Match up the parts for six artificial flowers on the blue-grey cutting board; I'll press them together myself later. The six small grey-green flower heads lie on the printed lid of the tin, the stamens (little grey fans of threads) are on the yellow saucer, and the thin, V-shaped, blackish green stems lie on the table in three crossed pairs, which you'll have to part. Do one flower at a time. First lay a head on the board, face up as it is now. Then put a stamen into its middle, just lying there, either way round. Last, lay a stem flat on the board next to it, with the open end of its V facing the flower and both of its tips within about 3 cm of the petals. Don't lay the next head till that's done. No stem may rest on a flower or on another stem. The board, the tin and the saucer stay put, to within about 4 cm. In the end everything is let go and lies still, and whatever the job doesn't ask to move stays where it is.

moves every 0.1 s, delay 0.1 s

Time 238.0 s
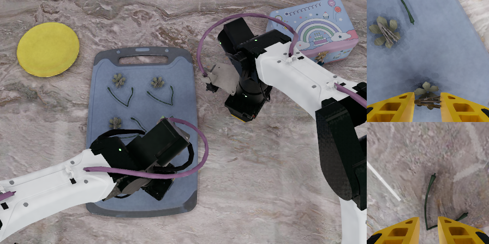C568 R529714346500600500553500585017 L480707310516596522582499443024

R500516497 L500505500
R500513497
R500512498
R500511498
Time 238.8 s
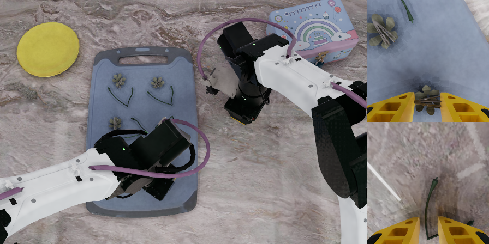C568 R529716346500600500554500584017 L480709310515597521582499443024

R500506498
R500506498
R500506498
R500506498
R500506498
R500506498
R500506498
R500506498
R500506498
R500506498 L500500500500500500514
R500506498 L500500500500500500510
R500506498 L499492499500500500505
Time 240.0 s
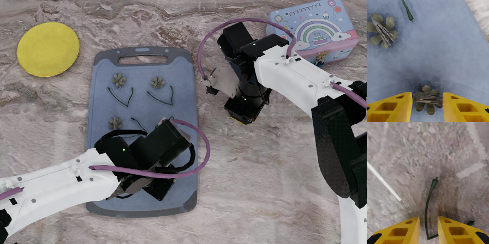C568 R529716346500600500554500584017 L480709310515597521582499443032

R500506498 L498484498
R500506498500500499495 L492471498499498500500
R500506498500500499495 L486458499499495500500
R500506499500500499494 L487453501500494499500
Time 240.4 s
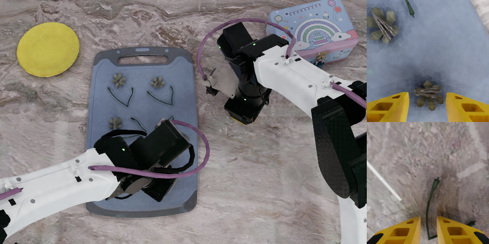C568 R528716345500600499554500584014 L479708309514597520582500443034

R501506500500500499495 L478456505500493499495
R501506500500500499495 L465465508498492500495
R501506500500500499495 L457471509497492502500
R502506500 L456474509497494501500
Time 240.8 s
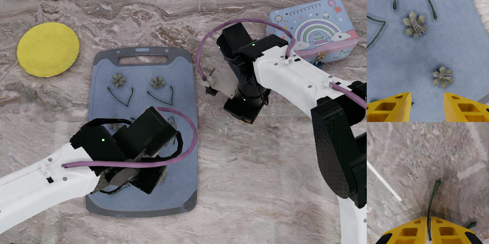C568 R528716345500600499554501584002 L473698311512597521587500450030

R502506499 L458477508497496501500
R502506499 L459479508497498500500
R502506499 L459481507497498499500
R502506499 L460482506497499499500
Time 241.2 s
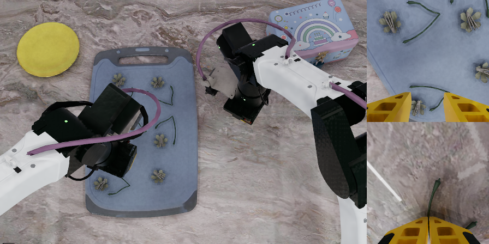C568 R528716345500600499554501584001 L458695316507598520592501460030

R502506499 L462482506498500499500
R502500499 L461483506497500499500
R502495499 L461482506497500498500
R502490499 L463480507498500498500
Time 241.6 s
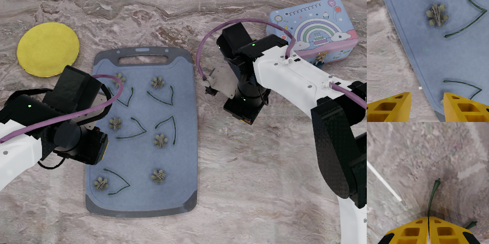C568 R528716345500600499554501584001 L444694320504598517595502468030

R501478498500497499500 L464479509499500497500
R500465499500494499500 L465479509499500497500
R500455498500491499500 L465481509498500498500
R493446491501488499500 L467483508498501498500
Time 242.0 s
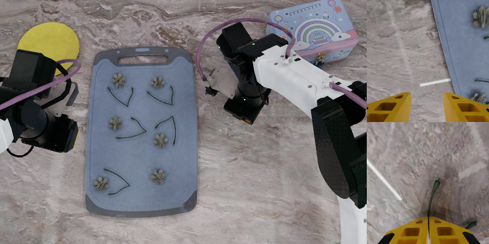C568 R528715345500600498553501585001 L430691324502599516597502475030

R487441483502486500500 L468487508497501498500
R486440477502485500500 L471488506496501497500
R481444473503485501500 L478489505497501497500
R479452471504486501500 L485489503498502497500
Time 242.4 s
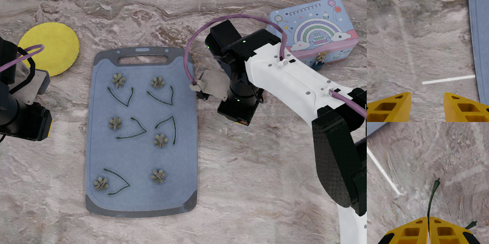C568 R523708340501600497543502590001 L418689328500599515598503481030

R478460468503486501500 L490489501498503497500
R478469464502486500500 L494489500498503497500
R481475461501487500500 L499490499499503497500
R483477461501488499500 L502491498499503496500
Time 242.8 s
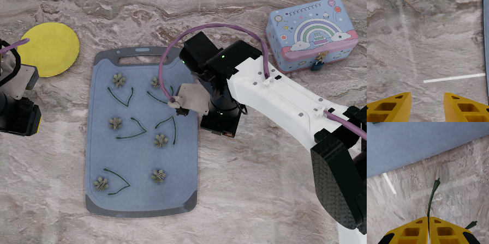C568 R513703332500600499529501596001 L414688330500599513598503482030

R481477463502488500500 L502491497499503496500
R479475465502488501500 L502491497499503496500
R479475466502490502500 L502491498499503497500
R479476467503490502500 L502493499500502497500
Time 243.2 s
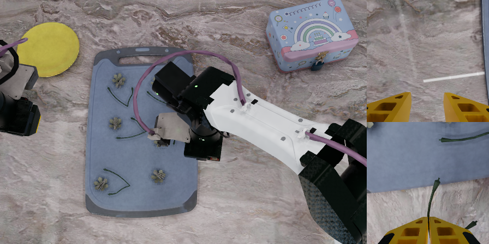C568 R504704320502600497514502599001 L414688330501599513598501480030

R479478466503490502500 L502496498
R479478468503491502500 L501498498
R487477480503495503500 L501498499
R490482485503496503500
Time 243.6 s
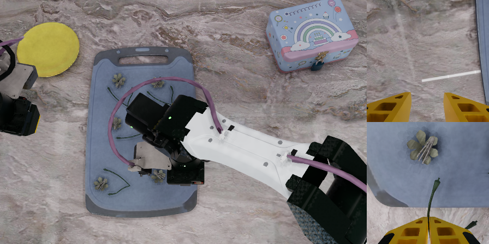C568 R496704309503600497502503600001 L414687329504599512598499479030

R491486488503496503500
R490489488503495503500 L500498501
R489490488503495503500 L500498501
R490490491503496503500 L500498501
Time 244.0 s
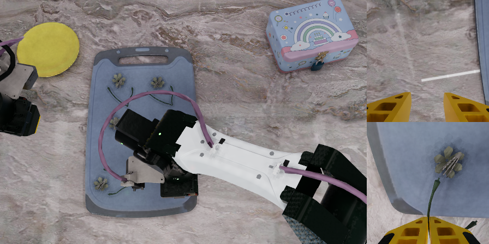C568 R493705304503600497496503600001 L414687329504599511598499479030

R493490496503498503500
R496493499502498502500
R498495501502498502500
R498497500502498502500
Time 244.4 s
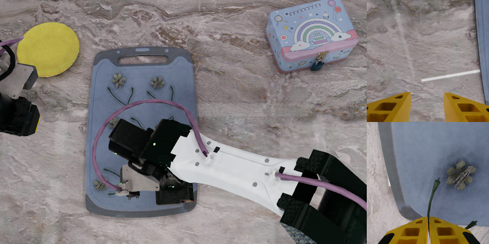C568 R490705302502600498493502600001 L414687329504599512598499479030

R498499500502497501500
R497500500502496501500
R497498500502497501500
R499497501501497501500
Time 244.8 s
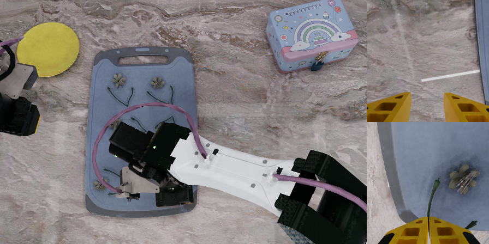C568 R490707301501600499493501600001 L414686329504599512598499479030

R500495501501497501500
R500494502501497501500
R500493502501497500500
R500492502
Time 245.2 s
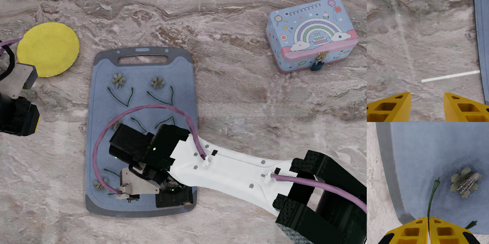C568 R490708301501600499492501600001 L414686329504599512598499479030

R500493502
R500493501
R500493501
R500493501
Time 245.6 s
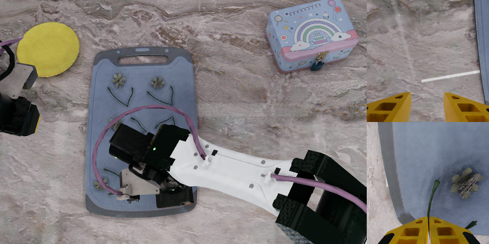C568 R490708301501600499490501599001 L414686329504599512598499479030

R500493501
R500494501
R500495501
R501496501
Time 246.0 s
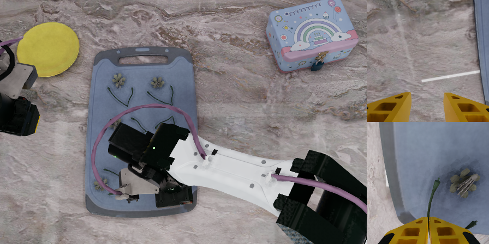C568 R489707301501600499490501599001 L414686329504599512598499479030

R501497501
R500497501
R500498500
R499498500
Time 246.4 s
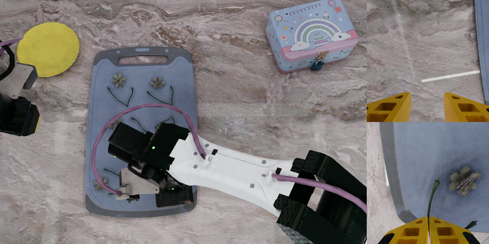C568 R490707301501600499490501599001 L414686329504599512598499479030

R499498501
R499498500
R499498500
R499498501
R499498500
R499498500
R499498500
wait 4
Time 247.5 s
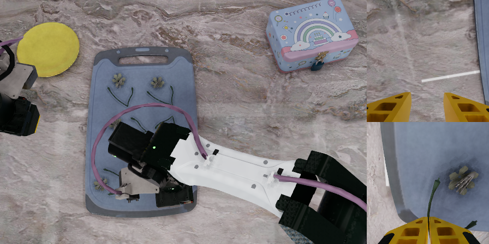C568 R490706301501600499490501599001 L414686329504599512598499479030

hold
R496506502501501502500
R492512503502502504500
R495519502502502503500
R499525499501503501500
R503527497
R504525496499502498500
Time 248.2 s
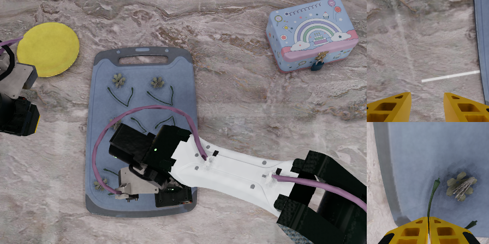C568 R489708302499600500491499600001 L414686329504599512598499479030

R503521497
R501518498
R502518498
R503518497499501498500
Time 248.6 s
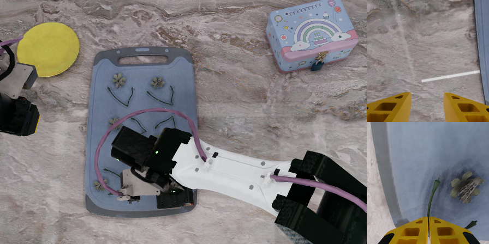C568 R489710301499600501491499600001 L414686329504599512598499479030

R503518497499501498500
R504518497499502497500
R503516498499501497514
R502513499499501498514
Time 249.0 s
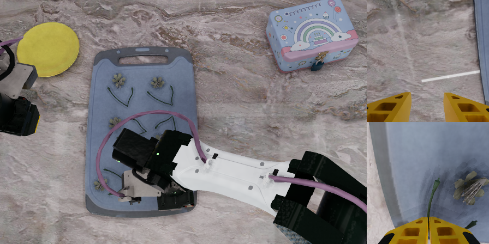C568 R490711301499600501492499600003 L414686329504599512598499479030

R502511499499501498509
R502506499
hold
hold
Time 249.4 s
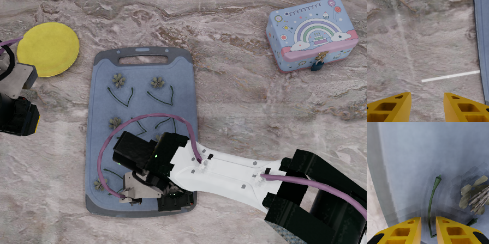C568 R490714301501600500493500600014 L414686329504599512598499479030

R501491500
R500483500
R503468502500507501500
R506453504500513502500
R517442507500520503516
R528435511501524504516
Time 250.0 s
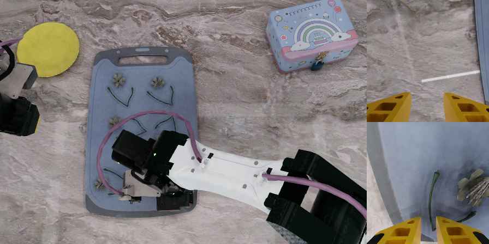C568 R491711300502600499499501600018 L414686329504599512598499479030

R539443514501525505509
R547456516500525504500
R544473509498520502500
R546484505497519500500
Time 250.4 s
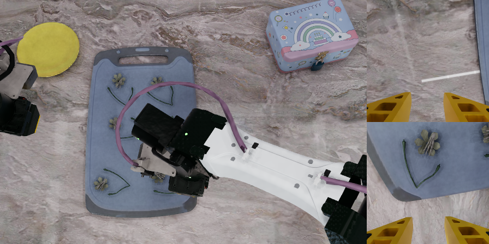C568 R500698306496600503522498597030 L414686329504599512598499479030

R545486506498518501500
R540485505499516502500
R540482509500518504500
R540482509501518504500
